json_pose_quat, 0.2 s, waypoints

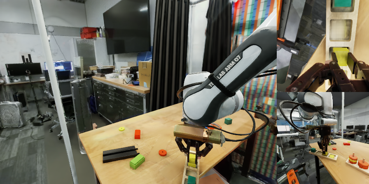R 321 -16 36, -2 1 -100, 94 35 -2, 26. Camera 135 458 436, 69 -68 -24, -71 -70 -3
{"arm": {"position": [0.321, -0.016, 0.036], "rotation": [0.012, -0.570, -0.822, 0.005], "gripper": 0.026}}

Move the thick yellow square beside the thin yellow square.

{"arm": {"position": [0.319, -0.015, 0.027], "rotation": [0.019, -0.570, -0.822, 0.004], "gripper": 0.057}}
